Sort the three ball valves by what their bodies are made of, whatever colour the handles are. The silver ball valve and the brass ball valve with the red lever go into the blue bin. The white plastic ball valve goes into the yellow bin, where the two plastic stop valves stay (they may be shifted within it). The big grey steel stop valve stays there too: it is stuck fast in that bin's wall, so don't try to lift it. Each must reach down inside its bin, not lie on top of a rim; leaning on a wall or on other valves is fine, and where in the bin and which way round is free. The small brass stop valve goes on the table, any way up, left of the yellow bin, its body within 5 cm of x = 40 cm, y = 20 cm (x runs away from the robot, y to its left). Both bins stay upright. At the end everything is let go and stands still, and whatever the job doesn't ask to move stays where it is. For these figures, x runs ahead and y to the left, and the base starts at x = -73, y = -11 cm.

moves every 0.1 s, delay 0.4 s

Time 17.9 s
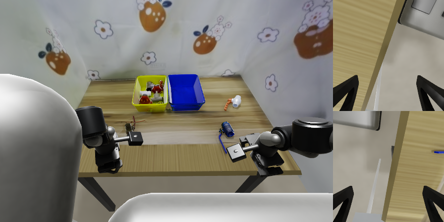C546 R574633315500600500484500599089e621533260 L457634318500600499533499405074e413538265

B519499501
B519498501
B519498501
B519498500
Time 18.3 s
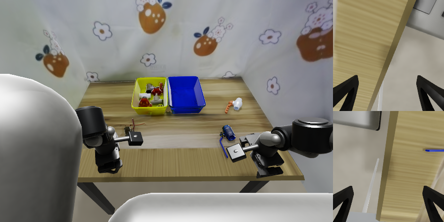C546 R574633315500600500484500599089e621533260 L457634318500600499533499405074e413538265

B519498500
B519498500
B520498500
B520499501
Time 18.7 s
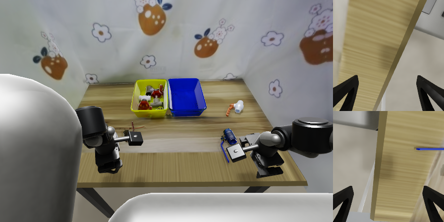C546 R574633315500600500484500599089e621533260 L457634318500600499533499405074e413538265

B520499501
B519499501
B519499501
B519498500
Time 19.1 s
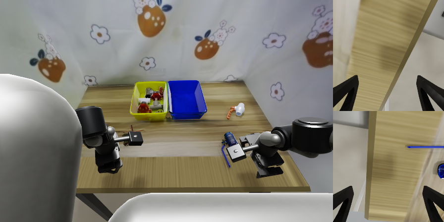C546 R574633315500600500484500599089e621533260 L457634318500600499533499405074e413538265

B519498500
B519498501
B519498501
B519498501
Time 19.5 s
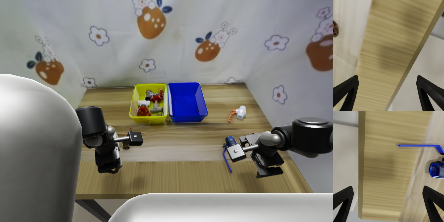C546 R574633315500600500484500599089e621533260 L457634318500600499533499405074e413538265

B519498500
B519498500
B519499500
B520499501
